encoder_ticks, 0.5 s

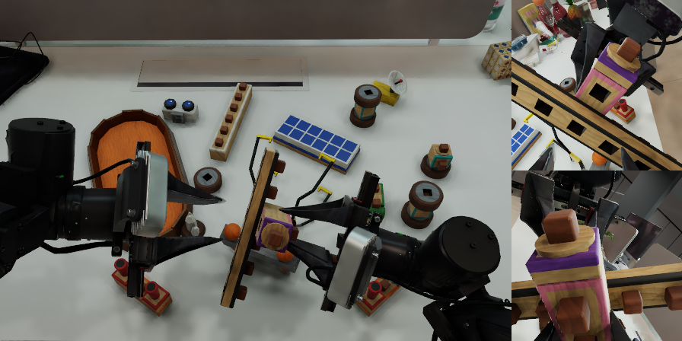R joints 27 84 30 65 -46 -38, 275 -25 234, 28 95 13, 66 -29 69, 31. L joints -17 75 59 -19 61 51, 272 61 254, 11 -96 -28, -95 -2 -30, 43. Camera -1 3 698, 61 1 -79, 0 -100 -2
2360,2998,2392,2792,1520,1617,31,1852,2900,2721,1832,2741,2634,43

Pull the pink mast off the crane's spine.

2363,3042,2381,2967,1532,1700,18,1891,3045,2936,1526,2856,2305,42
